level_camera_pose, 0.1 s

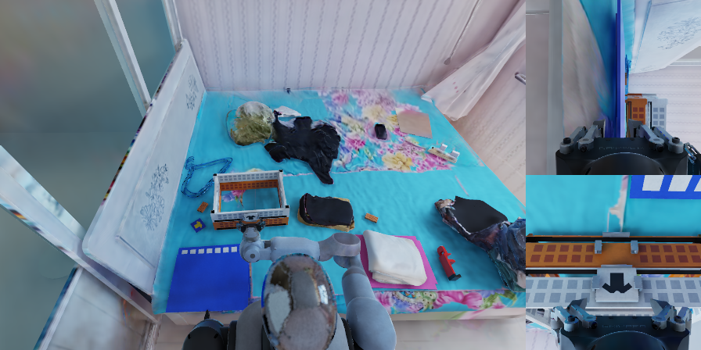R -63 1066 678, -7 57 82, -100 0 -8, 88. L -246 1229 299, -12 10 99, -1 -99 10, 33. Camera 1236, 0 74 67, 100 0 0
R484767420493557582400500492088 L439807325488510599499401510033

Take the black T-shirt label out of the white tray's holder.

R484767421493557582400500492088 L439807325488510599499401510032
